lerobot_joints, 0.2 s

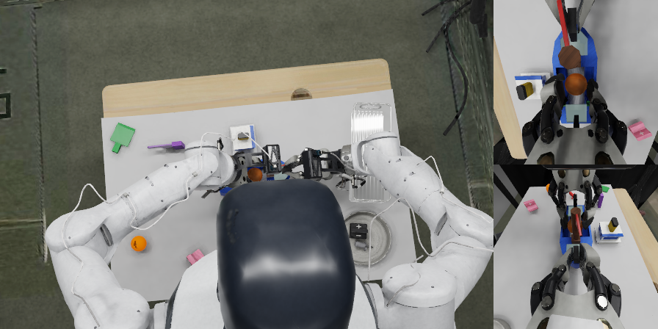R joints -56 -49 25 -63 -90 -46 -40, 322 -94 98, -1 94 -35, 100 1 0, 11. L joints 45 -66 -12 -83 57 -28 -41, 318 -9 81, 0 -47 -88, -100 -2 0, 38. Camera 93 29 1625, 16 -1 -99, -9 -100 0
{"right_j1.pos": -56.3, "right_j2.pos": -49.1, "right_j3.pos": 24.8, "right_j4.pos": -62.7, "right_j5.pos": -89.9, "right_j6.pos": -45.9, "right_j7.pos": -39.8, "right_grip.pos": 9, "left_j1.pos": 44.7, "left_j2.pos": -65.9, "left_j3.pos": -12.1, "left_j4.pos": -82.8, "left_j5.pos": 56.9, "left_j6.pos": -28.1, "left_j7.pos": -41.1, "left_grip.pos": 31}

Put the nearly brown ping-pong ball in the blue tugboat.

{"right_j1.pos": -56.3, "right_j2.pos": -49.1, "right_j3.pos": 24.8, "right_j4.pos": -62.7, "right_j5.pos": -89.9, "right_j6.pos": -45.9, "right_j7.pos": -39.8, "right_grip.pos": 0, "left_j1.pos": 44.8, "left_j2.pos": -66.8, "left_j3.pos": -11.8, "left_j4.pos": -81.0, "left_j5.pos": 57.7, "left_j6.pos": -28.3, "left_j7.pos": -39.9, "left_grip.pos": 0}
